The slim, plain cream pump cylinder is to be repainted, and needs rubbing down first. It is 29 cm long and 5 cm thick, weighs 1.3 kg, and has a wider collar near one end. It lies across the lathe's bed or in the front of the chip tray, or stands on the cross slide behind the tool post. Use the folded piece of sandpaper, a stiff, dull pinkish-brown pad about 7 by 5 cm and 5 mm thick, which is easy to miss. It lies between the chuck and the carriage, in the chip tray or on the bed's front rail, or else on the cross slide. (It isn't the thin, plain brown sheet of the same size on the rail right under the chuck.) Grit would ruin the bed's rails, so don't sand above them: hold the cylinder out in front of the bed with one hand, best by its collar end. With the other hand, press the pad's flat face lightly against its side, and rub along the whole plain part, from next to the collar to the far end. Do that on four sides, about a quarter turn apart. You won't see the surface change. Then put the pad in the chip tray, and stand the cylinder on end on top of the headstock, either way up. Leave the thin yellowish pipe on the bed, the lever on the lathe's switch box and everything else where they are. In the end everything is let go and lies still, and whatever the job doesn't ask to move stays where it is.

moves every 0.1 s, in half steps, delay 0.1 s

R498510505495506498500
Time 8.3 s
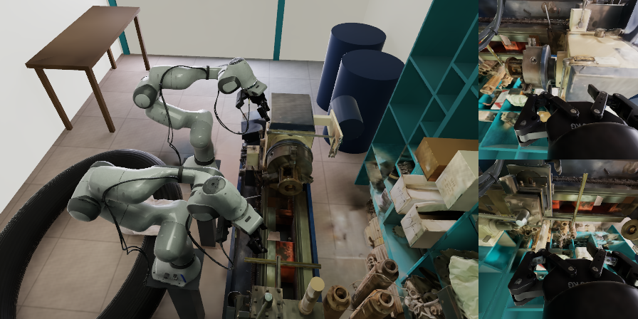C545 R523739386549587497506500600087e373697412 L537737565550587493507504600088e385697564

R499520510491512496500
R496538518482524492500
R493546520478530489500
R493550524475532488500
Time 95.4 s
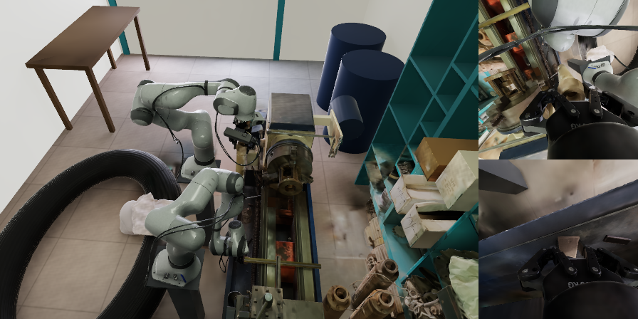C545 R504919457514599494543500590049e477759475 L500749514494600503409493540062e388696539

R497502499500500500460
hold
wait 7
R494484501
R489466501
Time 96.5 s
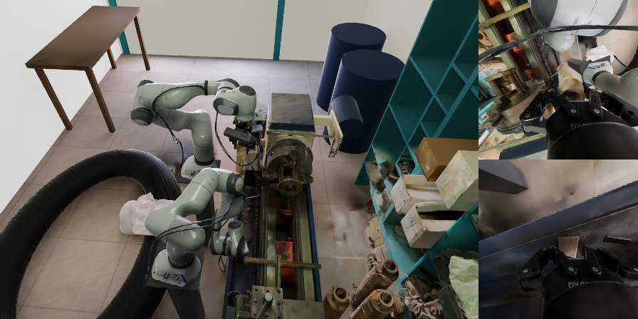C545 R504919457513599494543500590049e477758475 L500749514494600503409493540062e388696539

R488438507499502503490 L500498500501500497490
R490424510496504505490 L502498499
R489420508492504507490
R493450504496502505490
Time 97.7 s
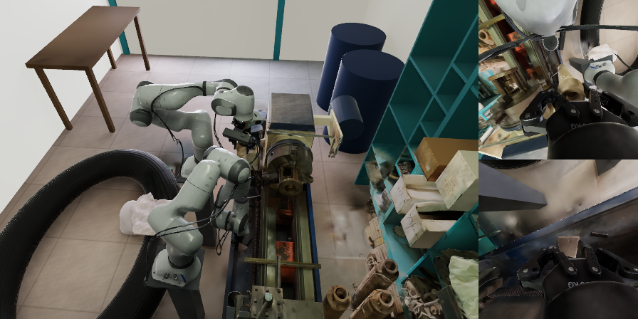C545 R497886462494597478549522584049e484717461 L500749514497600504408496540062e387698539

R495452503492506511490e493454470 L503500501501500497490
R484452509491506512490 L504498498
R491424516487508514490
R504438507491506509490
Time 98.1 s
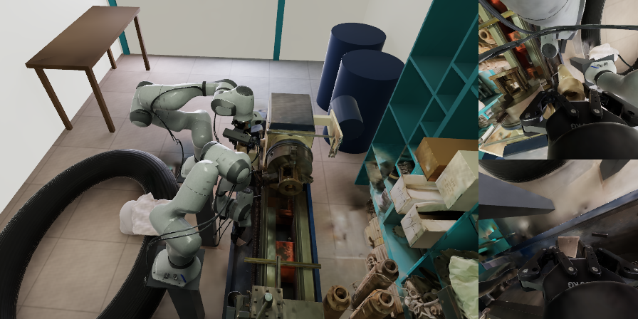C545 R495874464485595472551532580049e484705453 L500749514498600504408496540062e387698539

R504452503501506511490
R504450503507510512490 L502500499501500497490
R511428503508510514490
R518420499514510513490
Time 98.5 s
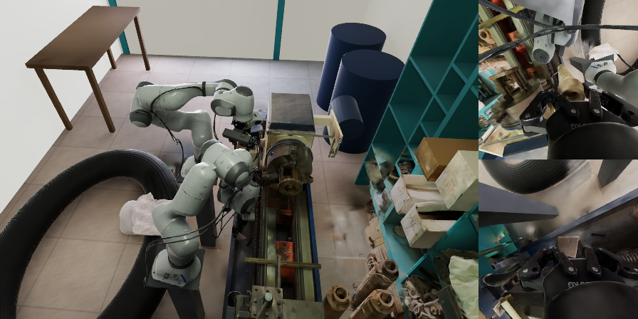C545 R496862466475593473553536577049e483696443 L500749514498600505408497540062e387698539

R513432502520512512490
R514438497522512511490
R519434497522510511490
R515430503523512513490
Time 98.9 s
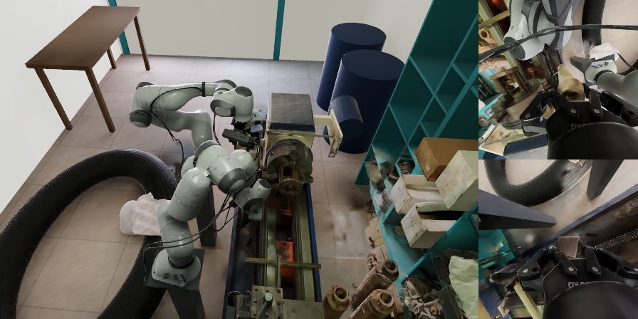C545 R499848466466593488556530577049e480687429 L500749514499600505408497540062e386699539

R514432501520512512490
R517432498520510512490
R516432500522510511490
R517434502522512511490
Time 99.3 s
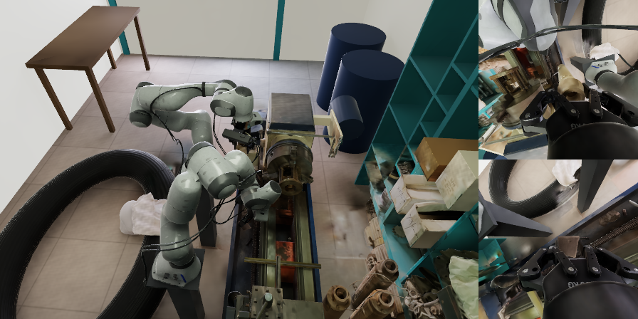C545 R503834466458590506560523576049e474680420 L500749514499600505408497540062e386699539

R519432501522512511490
R516432505522512511490
R516436505519512510490
R508436511522512511490
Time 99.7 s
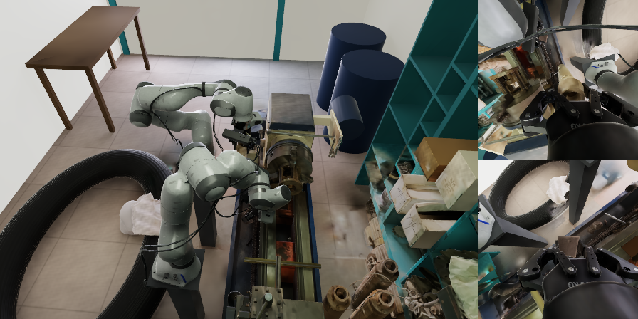C545 R506820467452584524565516574049e467676415 L500749514499600505408497540062e386699539

R503436523525514512490
R503450519519512510490
R501450518518512508490
R497444529524514510490
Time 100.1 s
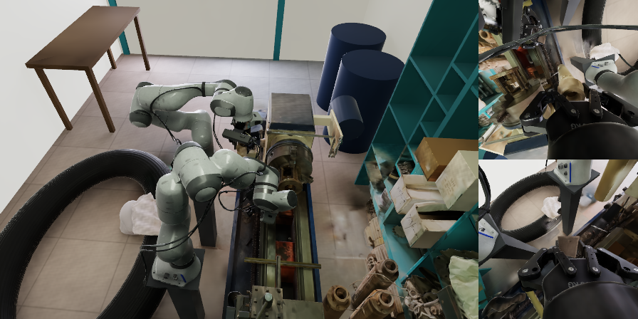C545 R507809472448575541571511570049e462674413 L500749514499600505408497540062e386699539

R499450523520512507490
R499450519518512508490
R496446530522516511490
R498452522521514509490
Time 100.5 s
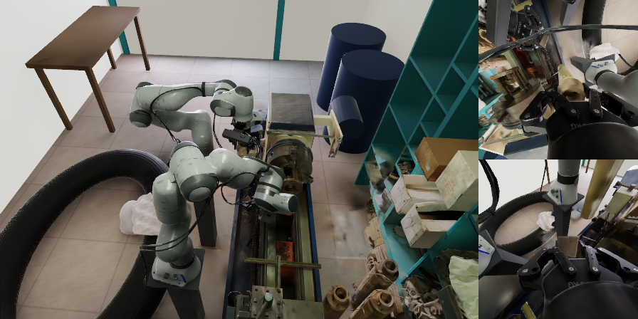C545 R507798478448564557577506564049e459672412 L500749514499600505408497540062e386699539

R498450517518512508490
R496446527522514511490
R498450522518512508490
R499452519518514508490
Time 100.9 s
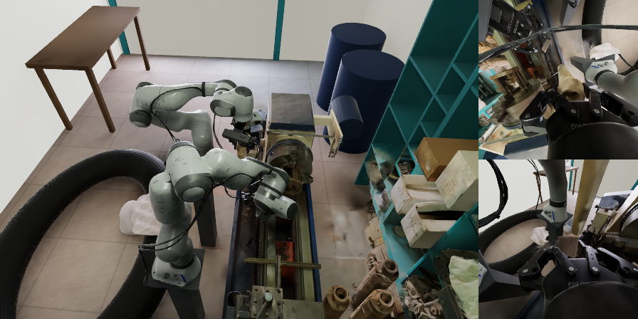C545 R506787483450550571582503557049e456671412 L500749514499600505408497540062e386699539

R496444530524516510490
R498452522520512507490
R496454518517512507490
R499442528522516511490
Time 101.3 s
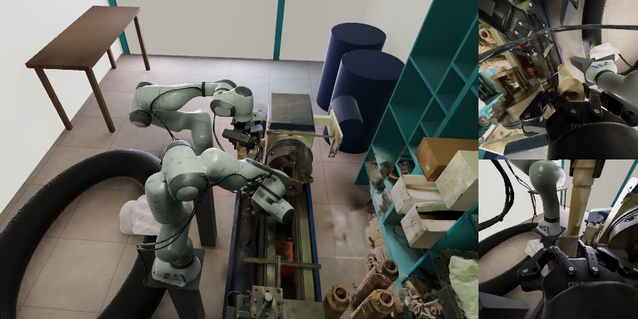C545 R506777489454536581587500549049e452671411 L500749514499600505408497540062e386699539

R496452522519514510490
R495456521517512507490
R496452527518512508490
R496454522516512509490
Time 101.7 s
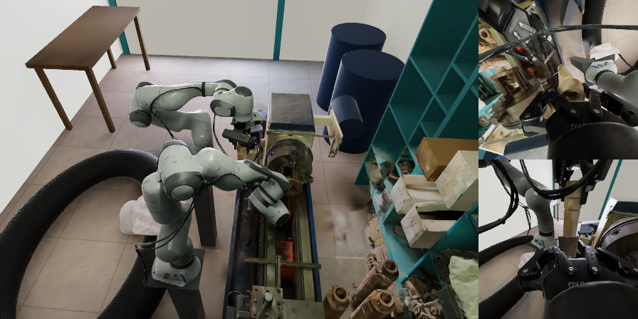C545 R506767494461520590592500540049e449670412 L500749514499600505408497540062e386699539

R492474523509508504490
R491484525505504502490
R489490526503502501490
R495492521501504502490
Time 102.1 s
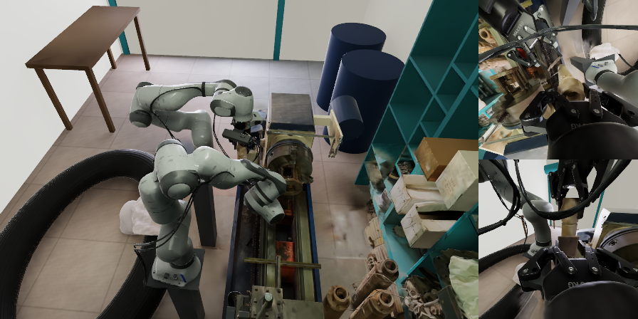C545 R504761500464512593593500536049e446669412 L500749514499600505408497540062e386699539

R496494514501504502490
R497496506
R498498508
R499500510
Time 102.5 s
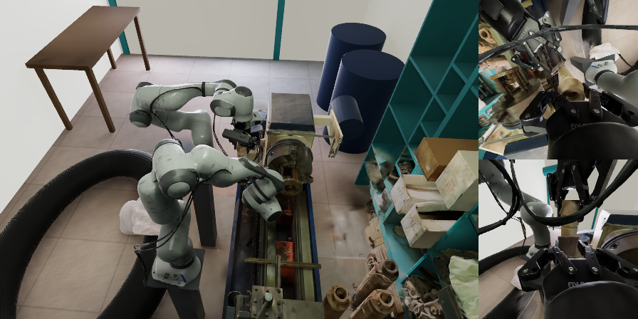C545 R503760503466511593594501535049e444669413 L500749514499600505408497540062e386699539

R494500515
R496500514
R498500508
hold
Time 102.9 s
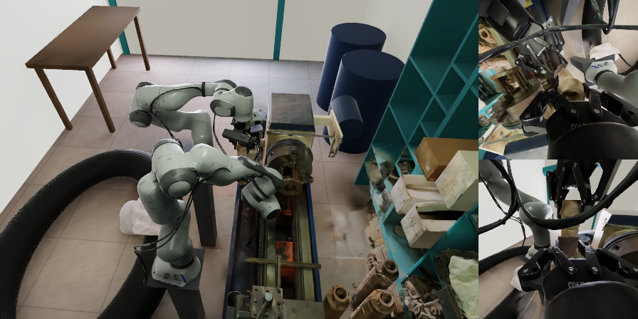C545 R502760505466511593594501535049e444669413 L500749514499600505408497540062e386699539

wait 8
R498496505
R496490514 L500500500498500501490
R494486519
R494484519 L499500498496500500490
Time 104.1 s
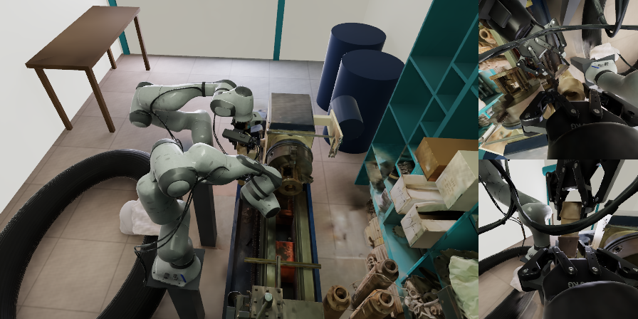C545 R502759507466511593594501534049e443669413 L500749514499600504408497540062e386699539

R498482513
R498480508 L499500494494500501490
R498496508503498501490 L499502494
R496512509505498502490 L499500494496500505490
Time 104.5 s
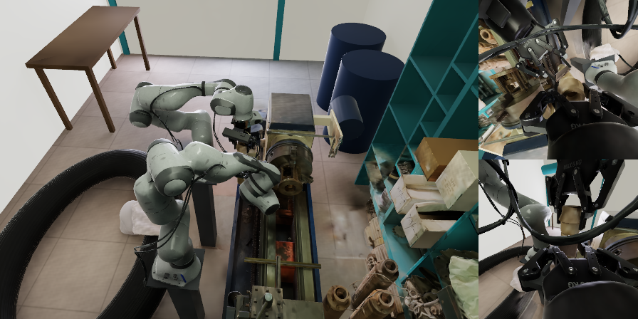C545 R502757508466512593594501534049e441669414 L500749514499600503408498540062e386699539

R496526509505498502490 L500500491
R498532508505500502490 L501496490
R497532511 L501494493496500502490
R495534512503498501490 L500498496
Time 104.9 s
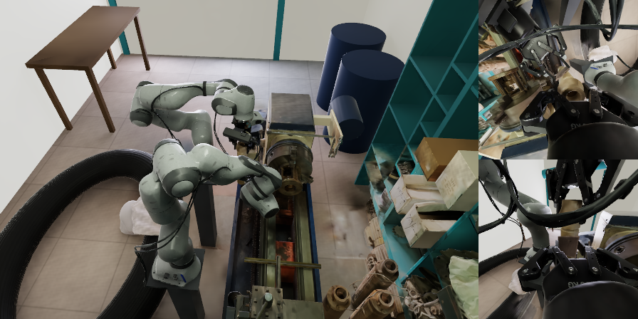C545 R501761508466508594594501534049e447670414 L500749514497600502408496540062e387698539

R495536512 L501500497498500505490
R496536514504498500490 L501498497
R494538515504498500490
R494540515504498503490 L498500501502498504490
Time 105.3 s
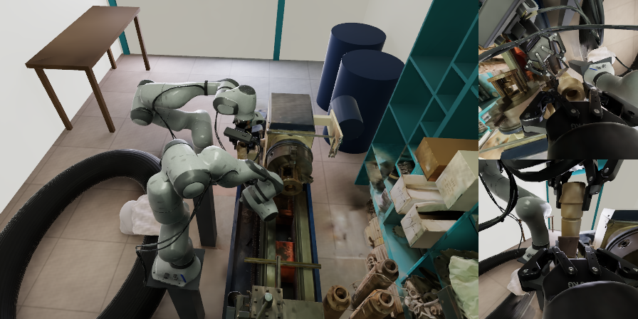C545 R501768510466506594594501534049e454671414 L500749513495600501409495540061e388696539

R494542515504500503490
R496540514504500500490
R497544515504500500490 L499500503502500504490
R498544517505498502490 L498500501503500505490
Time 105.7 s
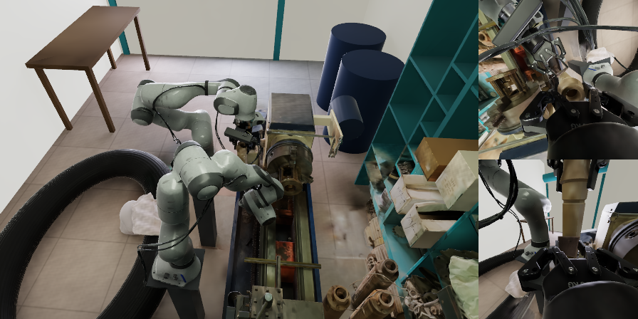C545 R500776511466503594594501534049e465675415 L500749513494600502408493539061e389696539

R496546518505498502490 L497500504503500505490
R495548516505500502490 L499500503503500505490
R494548519505500502490
R495548521507500501490 L496502502505500504490
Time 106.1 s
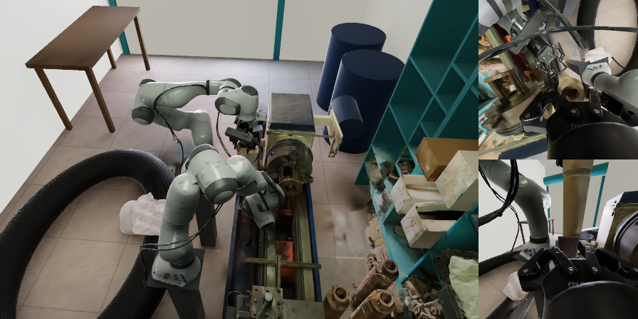C545 R499786514466500594594501534049e476681416 L500749513491600503409491539061e390694538

R497548520507500501490 L499502503505498504490
R498542517 L499500503505498504490
R499532514503500501490
R499522514
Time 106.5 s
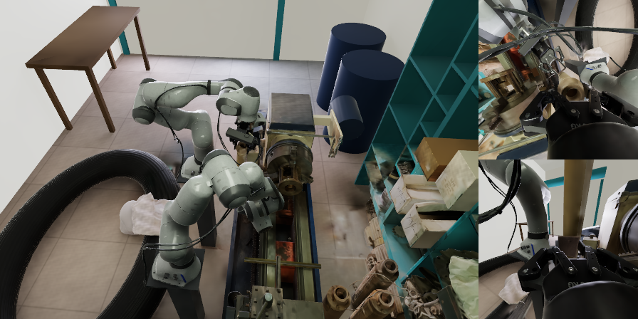C545 R498795517466496594594501534049e487688418 L500749513489599504408488539061e392693538

R499520512503500501490 L496502502504500503490
R499518510
R500516509504500500490
R500512509 L499500503502500504490
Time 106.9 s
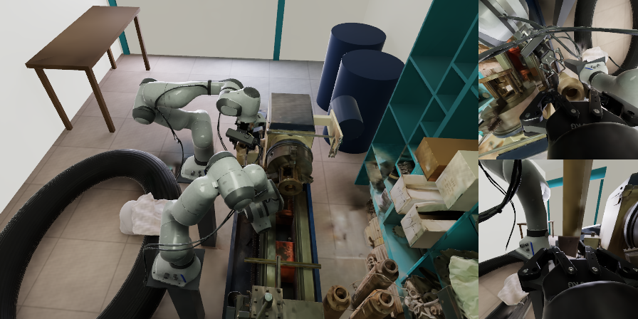C545 R497799519466495594594501534049e491692419 L499749513488599506409487538061e392693538

R500512509
R499514507
R501510506
R502504504
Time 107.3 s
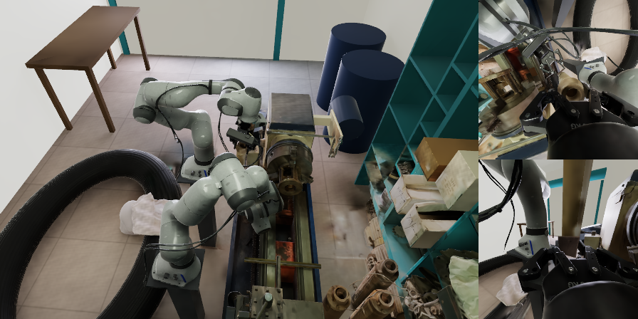C545 R497802520465494594594501535049e493694420 L499749514487599506409486538061e393692538

hold
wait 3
R505510488 L501498502
R511520474 L501494502
R509536454495496498490 L504480507
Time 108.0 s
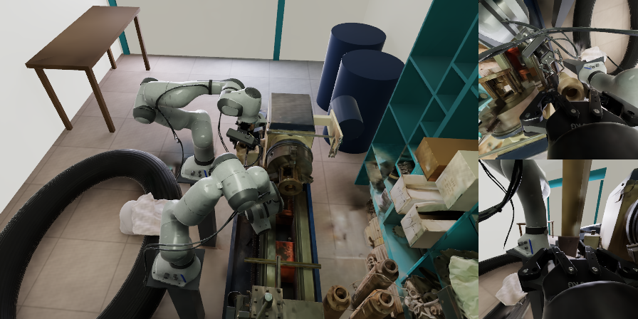C545 R497803519466495594594501534049e494695420 L499749514487599506409486538061e393692538

R505544447488492495490 L506464511497500499490
R494542460478488489490 L510444518495500498490
R486534474473486487490 L510434522493500499490
R486518487478488494490 L507454517
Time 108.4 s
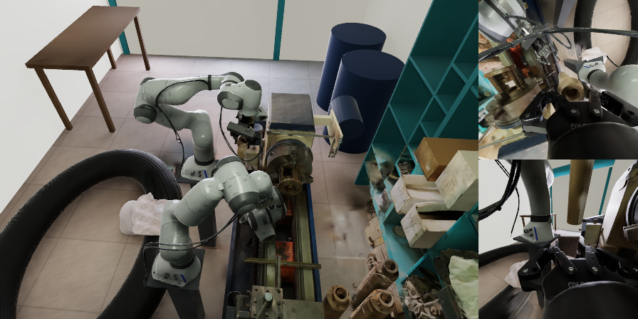C545 R498812510461507592592500539049e495696418 L501741516489599504408488538061e394692538

R487516484484490495490 L509454516496502502490
R489528476483492493490 L513448516496502500490
R489530476479490491490 L513432520495500498490
R486522483476488490490 L512430523495500498490
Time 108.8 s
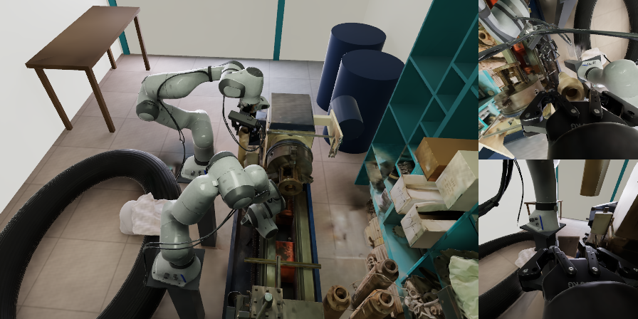C545 R496817506455522587589501546049e490692421 L503730520489599501408490539061e396689538

R487524480476488490490 L510438519495500498490
R488526477477490492490 L514436517493500499490
R487528475480490493490 L513434520495502498490
R488528477477490492490 L513434520496502500490
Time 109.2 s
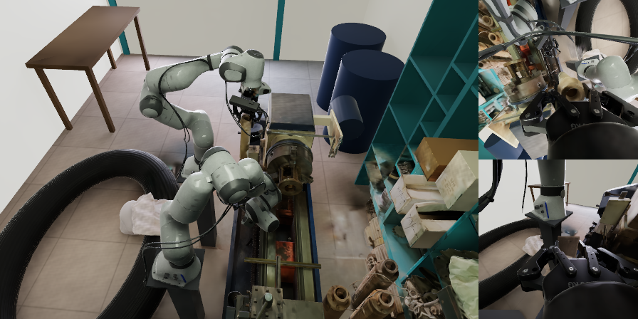C545 R493823502451539578585503552049e485688423 L504716525491600497408493538061e400686539

R486526478477490492490 L515436519495502498490
R489524479479490491490 L515434519493500499490
R489524476479490491490 L516434516493500499490
R489526476477490492490 L514434517493502499490
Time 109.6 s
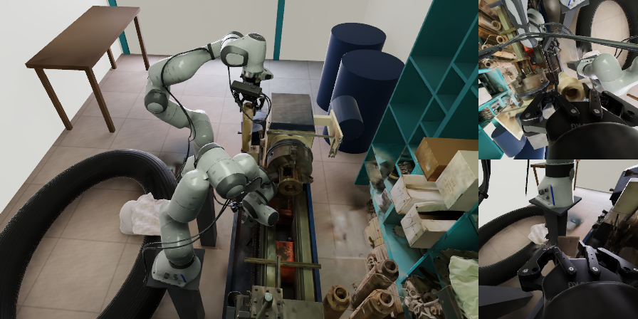C545 R491828498449554567582506557049e481686425 L507703530492599493408495538061e406682541

R486526478477488492490 L515436519495502498490
R488528477477488492490 L519436522495502498490
R489526476477490492490 L518440517495502498490
R488528474476490490490 L526446522494500501490
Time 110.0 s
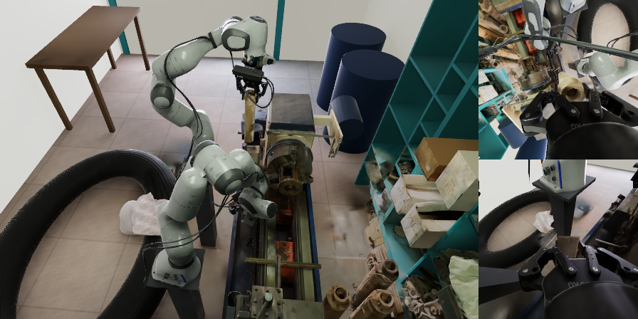C545 R489834494448567553578511562049e478685429 L509690535494599490408498539061e413677544

R486528474474488489490 L535450531495500498490
R489524479480490493490 L531462529
R493526479480490493490 L538474532
R495534473478490489490 L541482534496502502490
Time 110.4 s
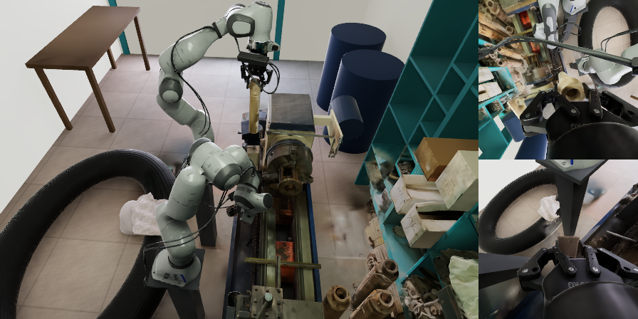C545 R486839489449577538574516566049e476685432 L514681542494599488407499538061e422673547

R489536476479490491490 L547486536
R490544481483488489490 L549492540
R501556472484488488490 L546498539
R503566471482488487490 L551498543
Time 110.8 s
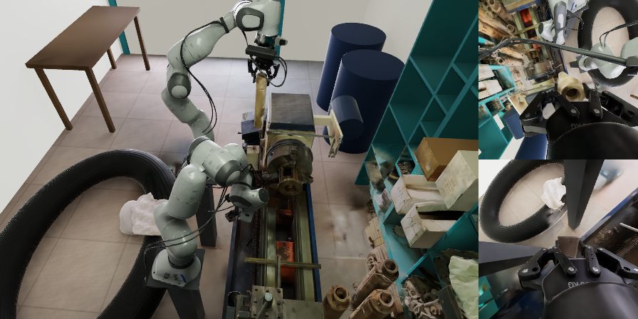C545 R485847484454585523570519569049e476687437 L522679551493599486407499538061e430671550

R499568478483486486490 L558498544
R502566478485486485490 L556498540
R499568473485486485490 L553498539
R502544483491492491490 L533500523
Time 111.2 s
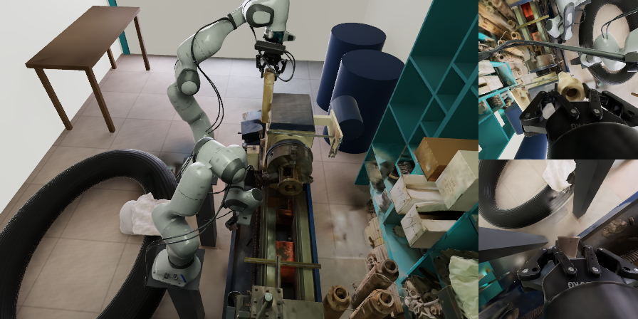C545 R484861479461592509565520573049e479694445 L532678561493599486407499538061e439669554

R502542487491492491490 L536500524
R504550482490488490490 L543498529
R500574470483486486490 L557498546
R498552488488492491490 L542502527
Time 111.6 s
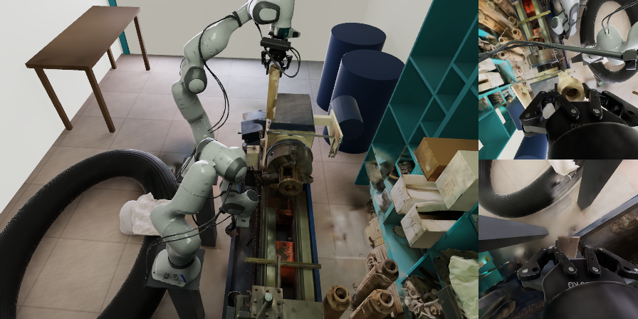C545 R485872474468595499561522577049e480701453 L539678569494599486407499538061e446669556

R503542489491492491490 L535502518
R507546483490490490490 L535498522
R503572469485486485490 L551502543
R499552485490490490490 L542506527
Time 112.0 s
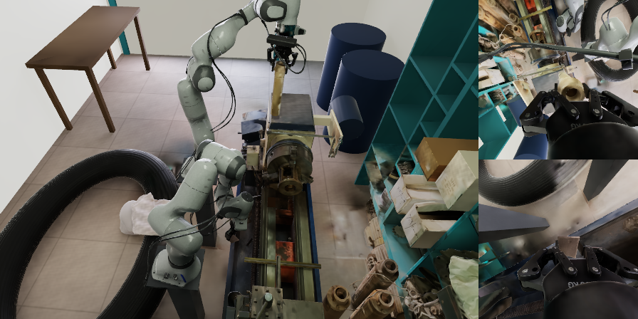C545 R485882470476596489557523579049e479711462 L546678576494599486407499538061e454669559

R515538490497496486490 L534506516
R533538482500496484490 L530506518
R533558469498494480490 L542512532
R534560475503496480490 L543520529
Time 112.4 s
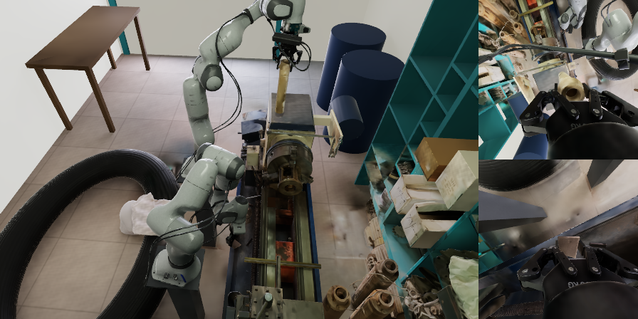C545 R489892466487598485555520581049e479721468 L552680583493599486407499538061e462670563

R546544484508500477490 L534518513
R556538477511502478490 L523514508
R534528484507500487490 L516510505
R525536491506498490490 L517518502
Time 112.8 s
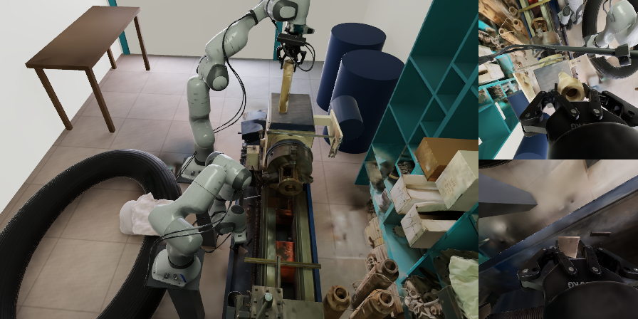C545 R498901461503599488557508582049e487734467 L557683588493599486407499538061e467671565

R525538496505498488490 L517520498
R531546486506500485490 L515520499
R517546486503500494490 L512514496
R509534500 L508510493
